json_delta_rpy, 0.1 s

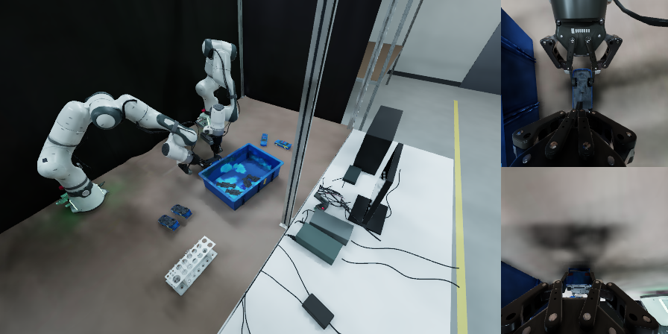R 322 103 24, 16 68 -72, -97 24 1, 49. L 343 169 65, -5 -17 -98, -97 25 1, 0. Camera 1220 -664 1020, -43 61 -67, 82 58 0

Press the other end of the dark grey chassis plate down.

{"right": {"position": {"x": 1.9, "y": -1.1, "z": -0.9}, "rotation": {"roll": -0.1, "pitch": 0.1, "yaw": -0.2}, "grip": 0.11}, "left": {"position": {"x": -4.8, "y": -18.8, "z": 0.2}, "rotation": {"roll": -2.6, "pitch": 0.6, "yaw": -0.1}}}
